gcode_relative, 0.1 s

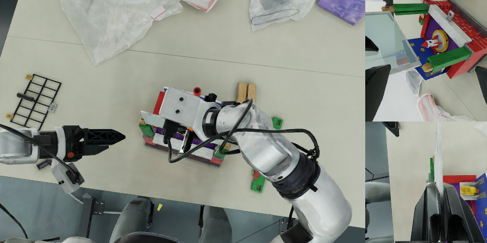R 276 29 260, 7 70 -71, 99 -11 -1, 3. L 226 141 224, 27 -79 -54, -17 52 -84, 82. Camera 141 -16 837, 24 4 -97, 17 -98 0

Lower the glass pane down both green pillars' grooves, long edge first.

T1 G91 G1 X-0.3 Y-0.2 Z-3.6 A0.0 B0.0 C0.0 S0.0
T2 G91 G1 X0.0 Y0.0 Z0.0 A0.0 B0.0 C0.0 S82.6
